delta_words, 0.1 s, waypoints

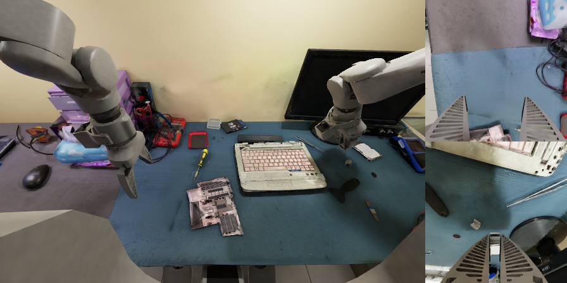R 523 505 470, 50 86 13, -25 0 97, 20. L -221 455 290, 0 100 0, 8 0 100, 114. Base. Head 0 44. Camera 571, 0 72 70, 100 1 0

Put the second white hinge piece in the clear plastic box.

R left 50 up 1 away 20 ccw 7 close 4 L right 0 tipnear 1 open 1 B500500500 E500498
